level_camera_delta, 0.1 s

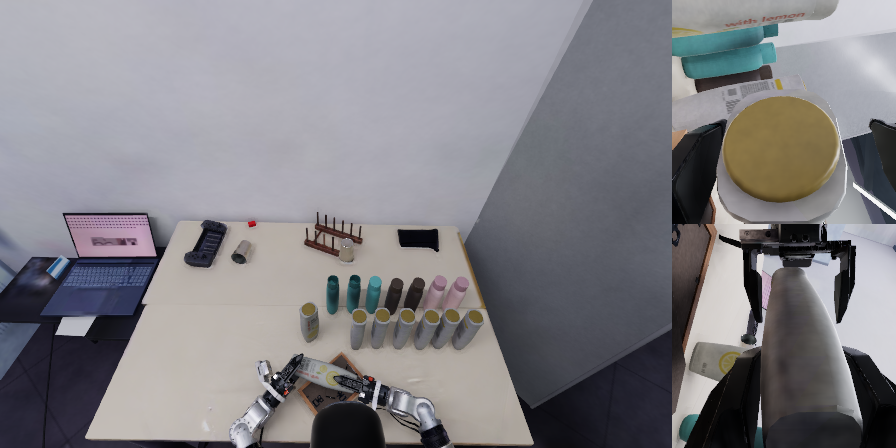R 24 895 285, -94 5 33, -13 -96 -25, 39. L -75 888 334, 63 -26 73, -10 -96 -26, 81. Camera 1009, 1 72 69, 100 -2 0

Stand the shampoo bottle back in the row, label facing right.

R501494501502501503477 L500500500500500500501
